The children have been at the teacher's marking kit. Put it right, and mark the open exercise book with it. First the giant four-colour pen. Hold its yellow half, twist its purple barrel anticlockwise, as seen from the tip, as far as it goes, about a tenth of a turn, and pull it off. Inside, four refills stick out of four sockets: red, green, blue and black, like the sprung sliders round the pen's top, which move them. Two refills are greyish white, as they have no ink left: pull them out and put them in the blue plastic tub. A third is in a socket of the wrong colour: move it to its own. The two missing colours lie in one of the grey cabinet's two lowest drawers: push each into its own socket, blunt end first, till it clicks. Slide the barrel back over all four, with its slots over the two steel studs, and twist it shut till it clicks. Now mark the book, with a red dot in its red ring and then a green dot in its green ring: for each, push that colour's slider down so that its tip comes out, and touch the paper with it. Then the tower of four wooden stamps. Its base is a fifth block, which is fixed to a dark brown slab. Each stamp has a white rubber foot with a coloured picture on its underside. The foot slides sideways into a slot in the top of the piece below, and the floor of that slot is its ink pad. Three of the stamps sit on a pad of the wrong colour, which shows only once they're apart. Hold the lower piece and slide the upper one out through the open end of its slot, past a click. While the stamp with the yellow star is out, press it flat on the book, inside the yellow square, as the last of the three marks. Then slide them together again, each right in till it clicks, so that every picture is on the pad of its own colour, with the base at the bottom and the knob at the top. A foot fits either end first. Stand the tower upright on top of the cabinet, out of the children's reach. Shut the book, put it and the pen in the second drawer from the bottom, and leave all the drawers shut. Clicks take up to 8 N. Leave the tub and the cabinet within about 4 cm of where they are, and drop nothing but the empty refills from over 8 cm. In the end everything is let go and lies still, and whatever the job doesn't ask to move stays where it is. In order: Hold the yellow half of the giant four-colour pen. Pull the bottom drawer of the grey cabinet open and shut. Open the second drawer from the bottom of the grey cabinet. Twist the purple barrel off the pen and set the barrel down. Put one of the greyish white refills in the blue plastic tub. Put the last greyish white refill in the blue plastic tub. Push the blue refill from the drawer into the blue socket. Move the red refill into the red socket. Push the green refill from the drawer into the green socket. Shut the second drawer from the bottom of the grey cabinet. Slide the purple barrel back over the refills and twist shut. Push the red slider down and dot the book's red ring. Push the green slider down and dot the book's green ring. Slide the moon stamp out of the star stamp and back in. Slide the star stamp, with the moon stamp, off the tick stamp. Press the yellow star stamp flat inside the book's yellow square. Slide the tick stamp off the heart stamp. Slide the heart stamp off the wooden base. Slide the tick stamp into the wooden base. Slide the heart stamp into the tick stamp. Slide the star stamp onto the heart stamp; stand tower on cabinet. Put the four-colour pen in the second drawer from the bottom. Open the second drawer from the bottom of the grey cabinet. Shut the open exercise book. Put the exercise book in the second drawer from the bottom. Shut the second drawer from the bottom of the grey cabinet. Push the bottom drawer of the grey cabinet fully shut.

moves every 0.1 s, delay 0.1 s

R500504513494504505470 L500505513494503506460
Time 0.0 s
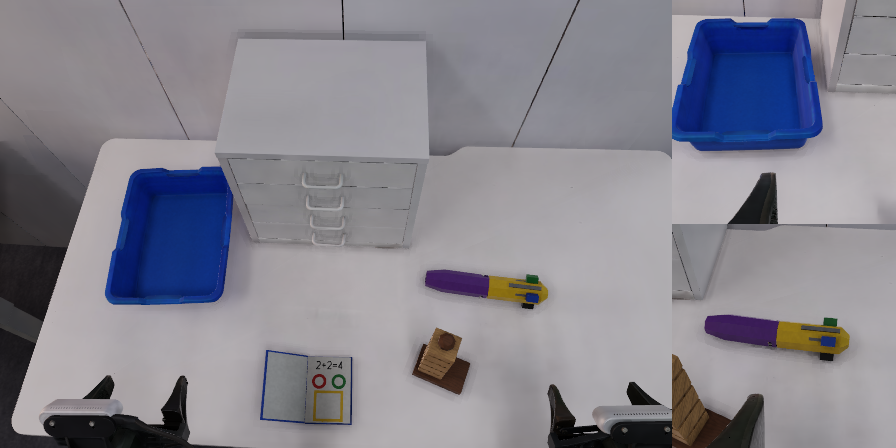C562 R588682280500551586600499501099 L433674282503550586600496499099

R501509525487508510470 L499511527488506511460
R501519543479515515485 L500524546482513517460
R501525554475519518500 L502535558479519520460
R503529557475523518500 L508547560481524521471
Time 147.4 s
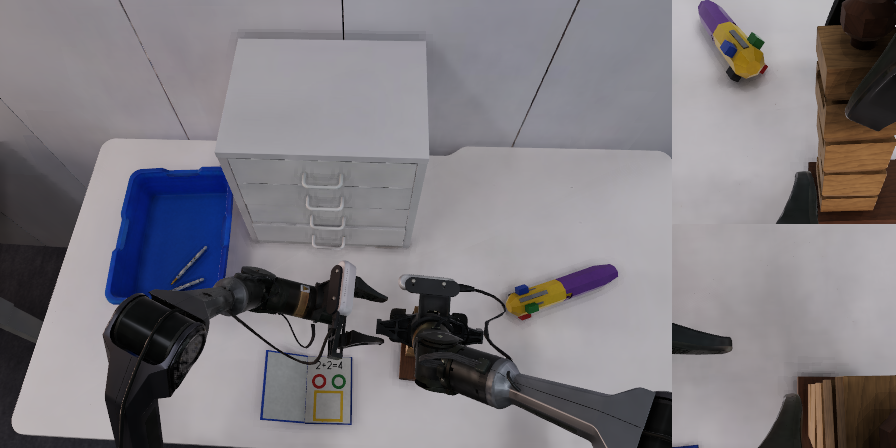C562 R538714315506586551599500488069 L518714316590543491489502401070

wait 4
R500494496
R500488492
R500477486499497500500
R499469482498494500500 L500500500500498501500
R499462481497480501500 L498500499500493501500
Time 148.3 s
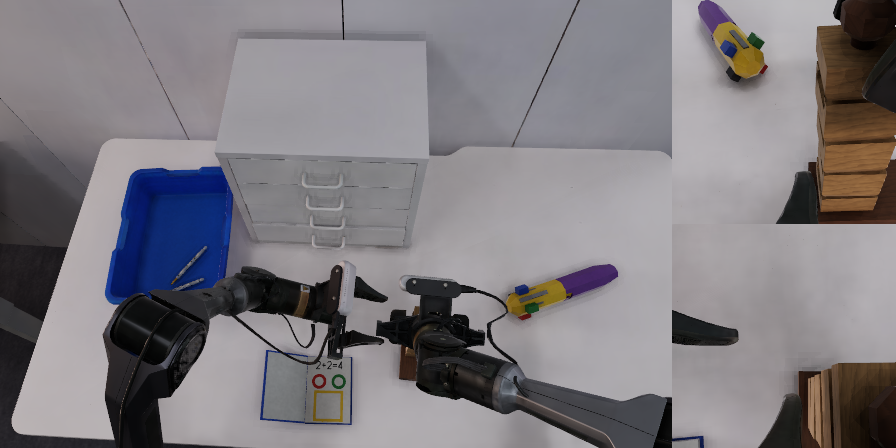C562 R537708312504586551600501491069 L518714316590542491489502401070

R500458480496467502500 L495501498501489502500
R504461483499460502500 L494504499501489503500
R507465486502458503500 L493505499501490504500
R510477492504462503500 L495505500501494503500
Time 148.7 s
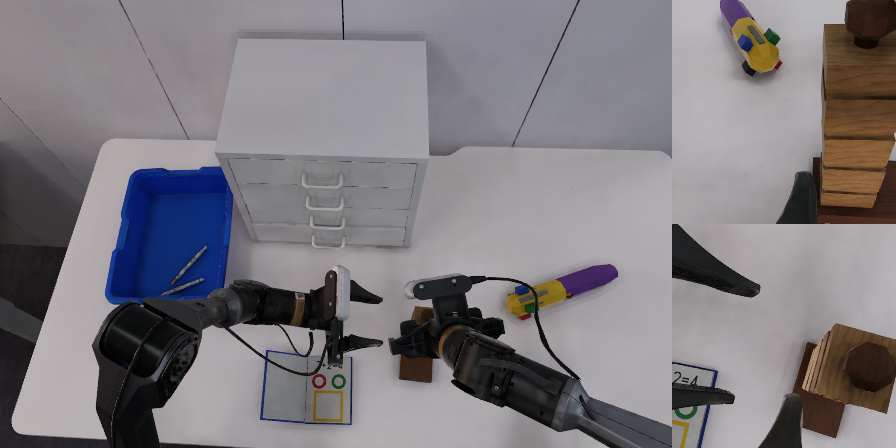C562 R538696308486587548597503523069 L516713316590543500499502400070

R513488496506465502500 L497505499502497503500
R513500501505468499500 L502505500502501502500
R512508505505469497500 L505504500501504501500
R507515508503468495500 L510505500501506500500
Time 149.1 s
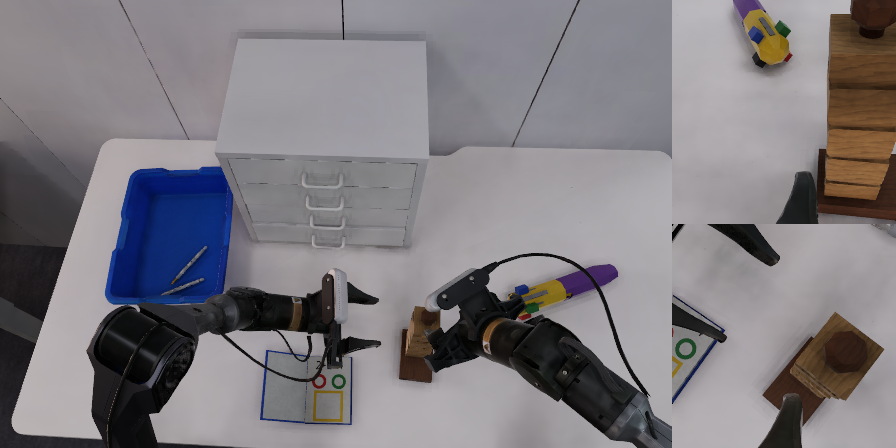C562 R545693308468586541579501561069 L515714316590544503502503400070

R504518509501467494500 L514505500500507500500
R497522509499463495500 L518506499499508499500
R492524508497460496500 L521505499499508499500
R487521508498456501500 L522506498498508499500
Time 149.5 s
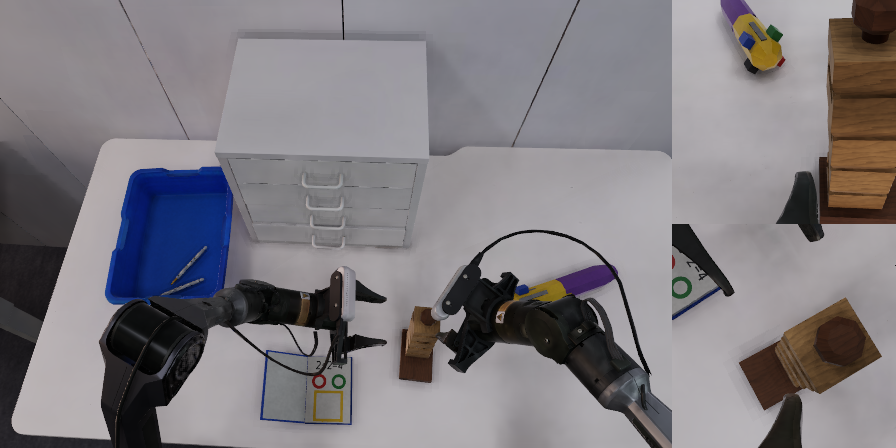C562 R546698311461588528554497584069 L519715316590544499496504400070

R484519508499455505500 L523507497498508499500
R487511505499469506500 L516506497498506500500
R491505501499484505500 L510504497499504500500
R495500499499495503500 L505502498
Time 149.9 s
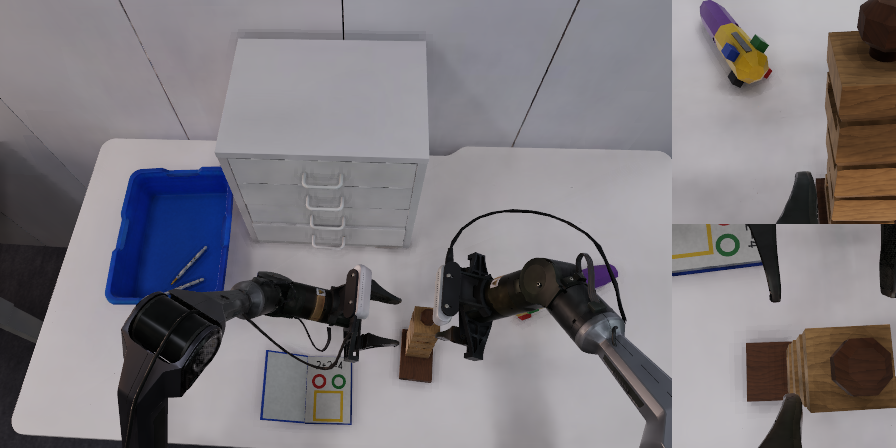C562 R542704315451587509514498599069 L525717316590543492490503401070

R496500498 L503502498
R496500499 L503502498
R497500499 L503502498
R497500499 L503502498
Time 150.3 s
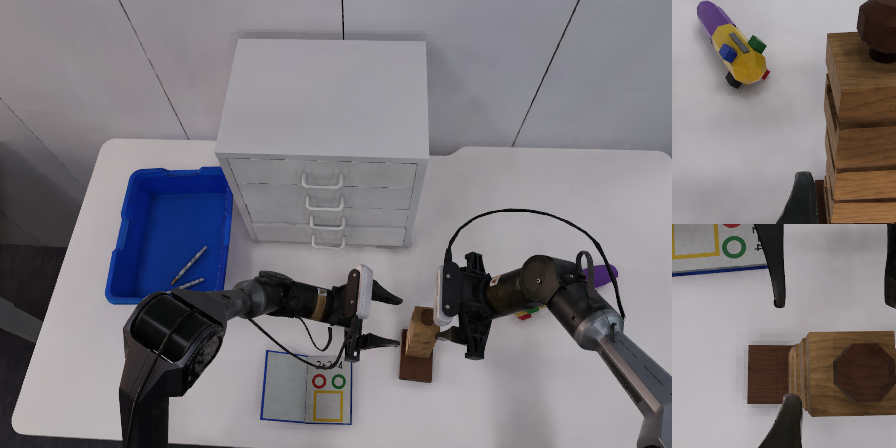C562 R541704315450586507512498599069 L525717316590543491489503401070

R498500499 L502501499
hold
hold
hold
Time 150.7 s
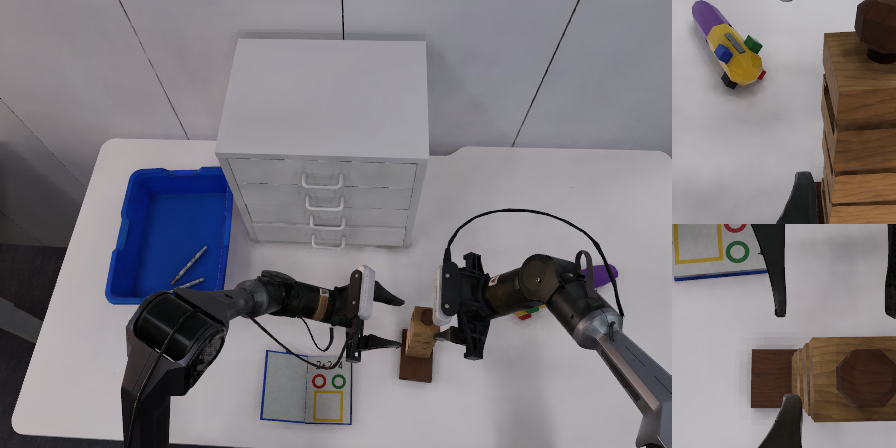C562 R541704315449586507512499599069 L526717316590543490488502401070

R497508499 L508503500
R495515497 L517506500
R492522498 L522508500
R489525500 L523510501
R489522502 L518510503
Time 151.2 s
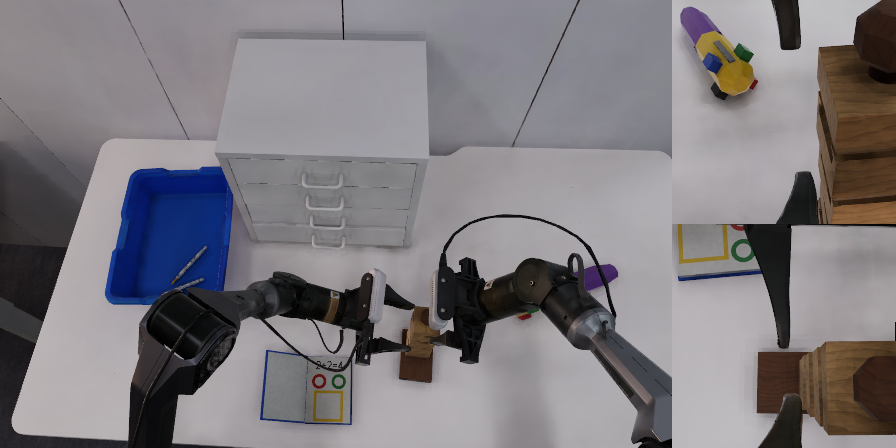C562 R539708314449586505511501599069 L531719314590542488486502401070

R491517502 L514509504500497501500
R495510502 L507506505
R498506501 L503504506
R499504500 L500502506
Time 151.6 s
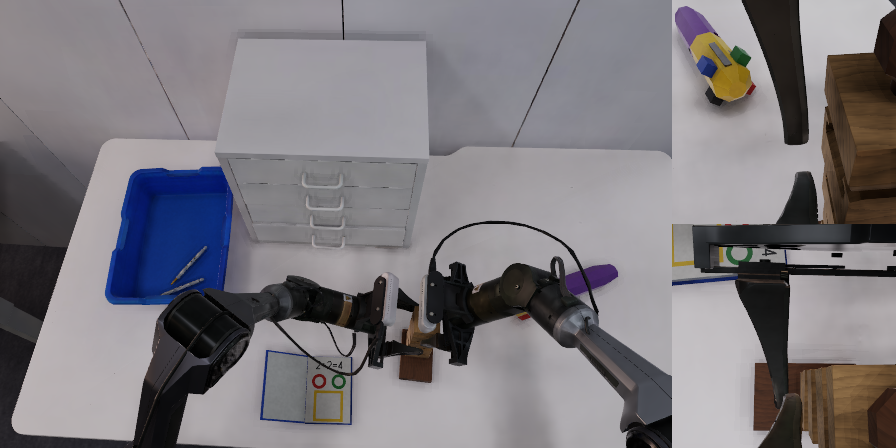C562 R537713314449586505511501599069 L536721313590541488486501401070

R500503500 L499502506
R500503499 L499502505
R500503499 L499502505
R500502500 L499502505
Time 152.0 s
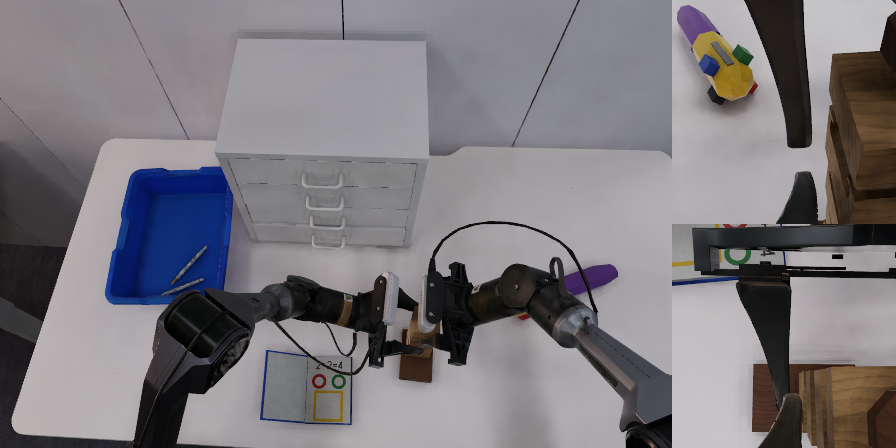C562 R537713314449586506512500599069 L536721314590542489487501401070

L500501503
hold
hold
hold
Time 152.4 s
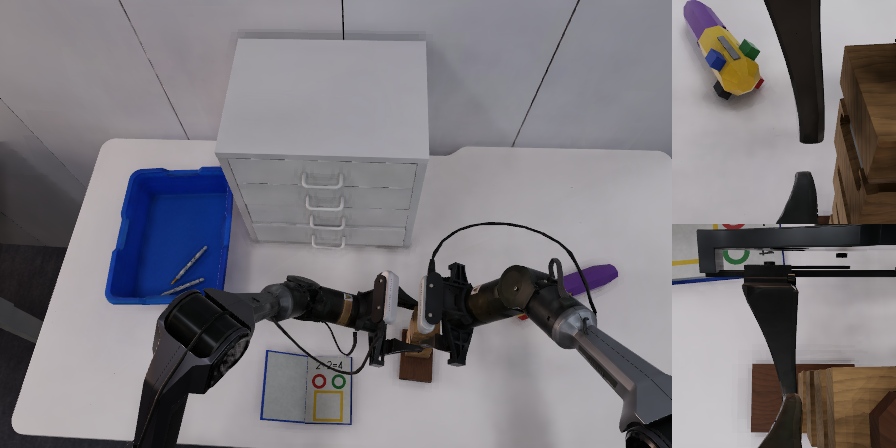C562 R537714314449586506512500599069 L536721315590543490488502401070

R500501499499500500460 L500500500500500500460
R500500500499500500460 L500500500500500500460
R500500500500500500460 L500500500500500500460
R500500499500500500460 L500499501500500500460
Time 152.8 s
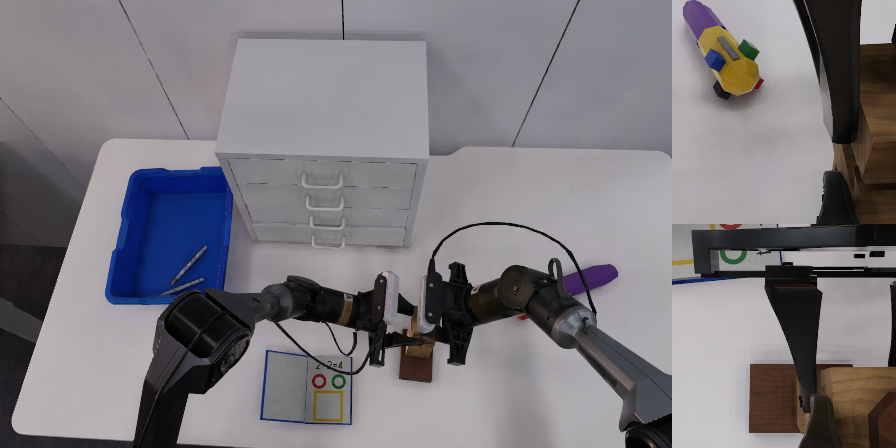C562 R537714315449586507512499599046 L536721315590543490488502401046

R500500499500500500460 L500499500500500500460
R500500499499500500460 L500500501500500500460
L499500501
L500499500
L500500500
hold
R500499503
R501499506501500500490
R501498510502501500490
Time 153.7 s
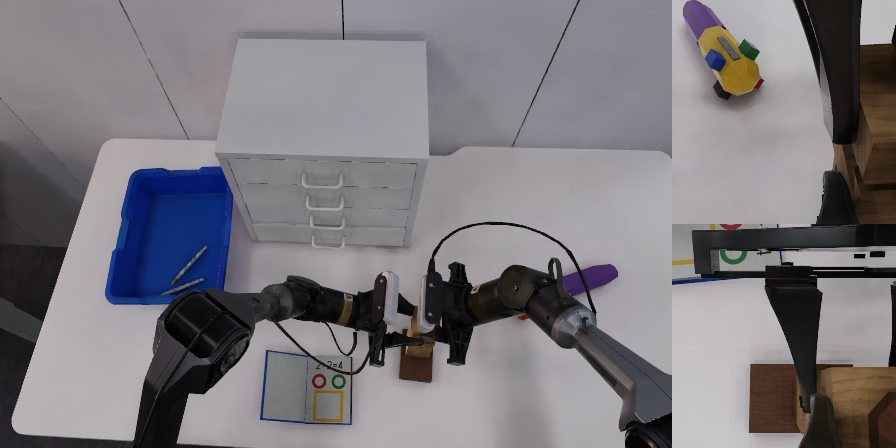C562 R537714315449586506512500599046 L536721315590543490488502401046

R501497514503502500490
R501496517504502500490
R501495518504502500490
R502494521505503500490 L501500497
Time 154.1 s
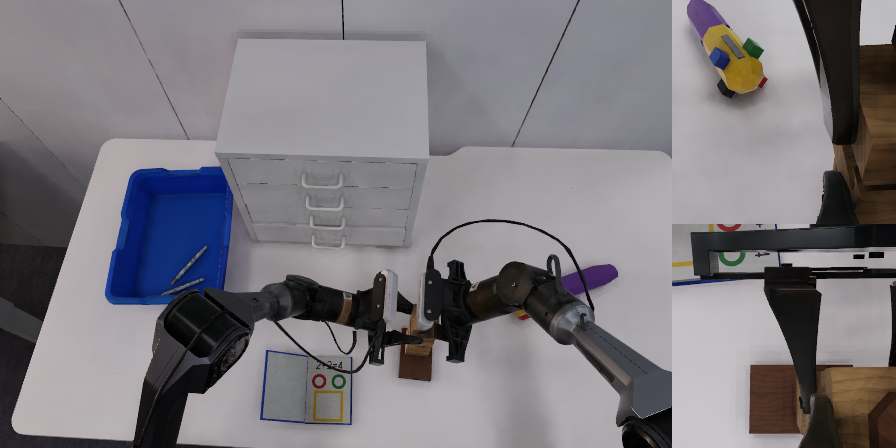C562 R536714316449586506512500599046 L535721316590543491489501401046

R503493524507503500490 L501500496
R503492526508503500490 L501500496
R502492526508503501490 L501500496
R502491527508503501490 L501500497
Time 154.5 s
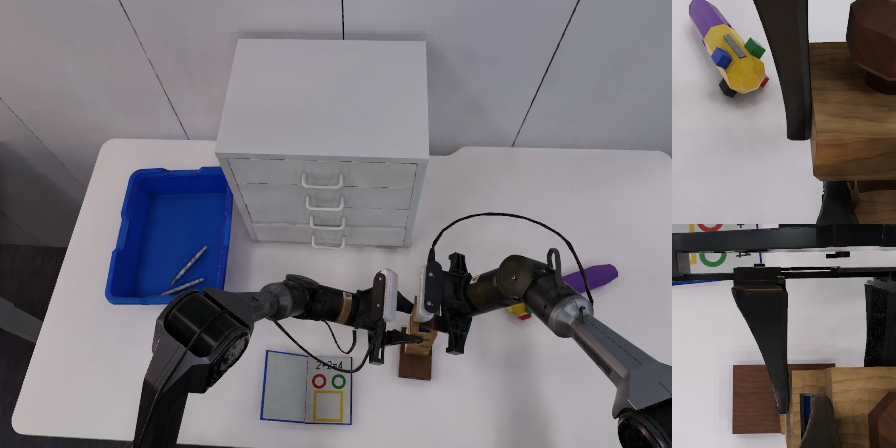C562 R537713321449586509514497599046 L536721316590543491489502401046

R502490527508503501490 L500500497
R502490522507503501490 L500500498
R501491518506503501490 L500500498
R500491514506502501490 L500500498
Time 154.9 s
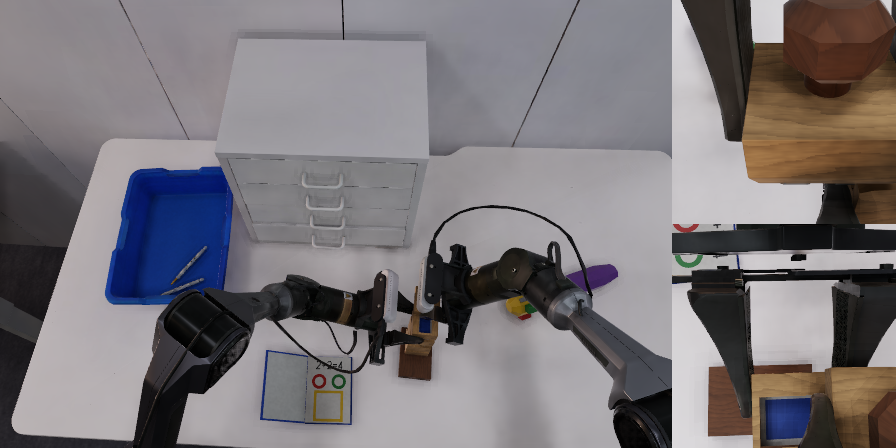C562 R537713324450586511514495599046 L536721316590543491489502401046

R500491513506502501490
R500491513505502501490
R501492512505502501490
R500493510504502501490
